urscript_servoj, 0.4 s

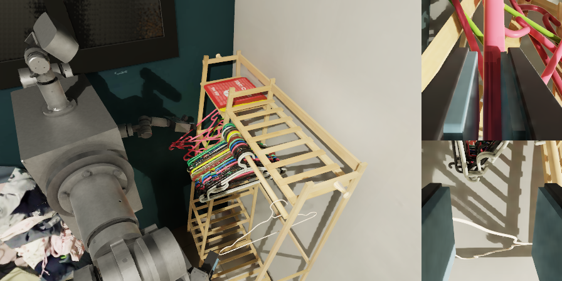R joints 85 -47 9 78 -123 -74 -121, 219 -295 145, 86 50 6, -8 1 100, 30. L joints -84 -90 107 -94 22 28 -41, 537 368 95, 89 -10 -45, 4 -96 29, 7. Camera 20 -580 955, 41 62 -67, 83 -55 0
servoj([1.4775, -0.8149, 0.1496, 1.3554, -2.1459, -1.2832, -2.1058]) # right
rq_move(162) # right
servoj([-1.4733, -1.5781, 1.8649, -1.6459, 0.3810, 0.4837, -0.7221]) # left
rq_move(233) # left

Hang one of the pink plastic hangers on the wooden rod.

servoj([1.4808, -0.8161, 0.1489, 1.3444, -2.1473, -1.2866, -2.0998]) # right
rq_move(163) # right
servoj([-1.4465, -1.5828, 1.8536, -1.6703, 0.3750, 0.4344, -0.7298]) # left
rq_move(255) # left
